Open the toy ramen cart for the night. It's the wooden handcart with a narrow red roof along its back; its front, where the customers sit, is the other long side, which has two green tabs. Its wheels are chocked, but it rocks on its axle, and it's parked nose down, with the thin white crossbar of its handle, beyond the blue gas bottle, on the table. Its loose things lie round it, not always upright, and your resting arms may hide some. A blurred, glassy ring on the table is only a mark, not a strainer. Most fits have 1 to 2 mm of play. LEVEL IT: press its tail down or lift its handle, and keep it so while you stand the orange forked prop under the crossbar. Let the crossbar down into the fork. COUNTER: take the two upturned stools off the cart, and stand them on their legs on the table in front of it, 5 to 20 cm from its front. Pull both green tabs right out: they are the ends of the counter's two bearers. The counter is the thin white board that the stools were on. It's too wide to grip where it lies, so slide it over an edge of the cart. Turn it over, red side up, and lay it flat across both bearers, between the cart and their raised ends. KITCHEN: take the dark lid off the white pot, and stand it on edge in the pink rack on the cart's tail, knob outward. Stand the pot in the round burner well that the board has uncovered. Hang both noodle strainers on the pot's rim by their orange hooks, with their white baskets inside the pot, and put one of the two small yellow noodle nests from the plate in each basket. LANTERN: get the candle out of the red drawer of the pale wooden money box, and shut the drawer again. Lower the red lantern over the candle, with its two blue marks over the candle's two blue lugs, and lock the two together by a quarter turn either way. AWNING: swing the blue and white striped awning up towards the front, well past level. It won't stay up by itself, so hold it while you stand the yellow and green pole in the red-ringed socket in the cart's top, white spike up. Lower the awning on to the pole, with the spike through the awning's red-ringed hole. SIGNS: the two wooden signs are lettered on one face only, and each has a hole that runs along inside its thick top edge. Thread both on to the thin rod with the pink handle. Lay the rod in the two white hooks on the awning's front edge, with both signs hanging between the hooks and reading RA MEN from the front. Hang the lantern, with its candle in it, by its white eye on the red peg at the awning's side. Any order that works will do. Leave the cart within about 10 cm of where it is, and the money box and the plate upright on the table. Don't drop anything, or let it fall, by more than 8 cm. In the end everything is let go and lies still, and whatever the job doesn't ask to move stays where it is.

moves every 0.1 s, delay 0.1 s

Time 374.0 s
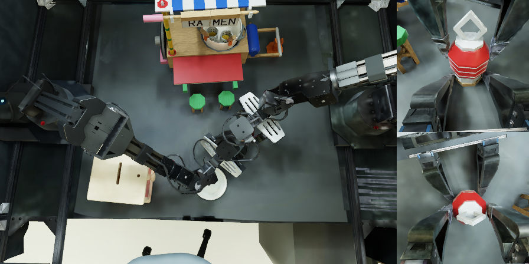C577 R534693295471593478436498577048 L534703295566533568572501430041

R502503501499478498490
R502502501500478498490
R501503501500478498490
R502503502500477498490
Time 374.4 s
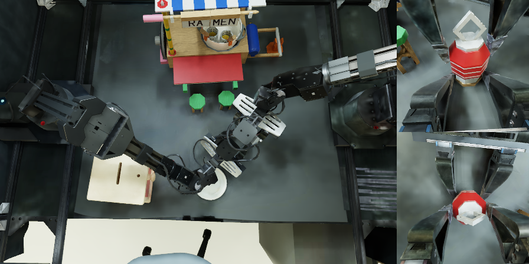C577 R534693295477593472419498559048 L534703295566533568572501430041

R502502502500476499490
R502503502500476499490
R502503501500476499490
R501503501500476499490
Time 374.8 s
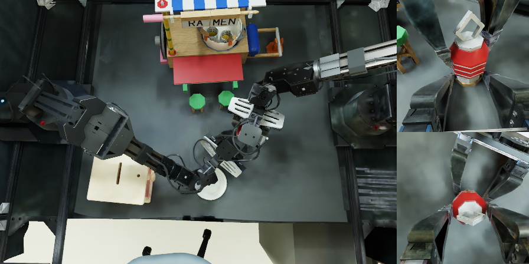C577 R535693295488593466404498530048 L534703295566533568572501430041

R501502502500476499490
R501502502500475499490
R501502503500476499490
R501503502501485499490
